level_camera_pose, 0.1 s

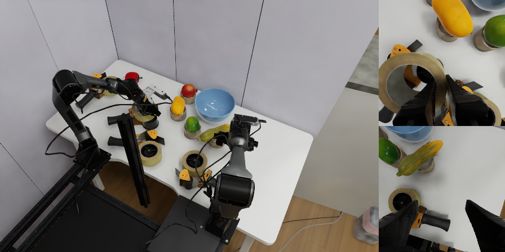R 182 948 682, 8 92 39, 97 2 -23, 89. L -172 1016 914, 22 93 29, 79 1 -62, 19. Camera 1144, 0 77 63, 100 -1 0
R546737420508592539597502477089 L457754478522593529579501438019

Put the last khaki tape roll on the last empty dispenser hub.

R546737420508592538597502477089 L458753477526591531576500436000
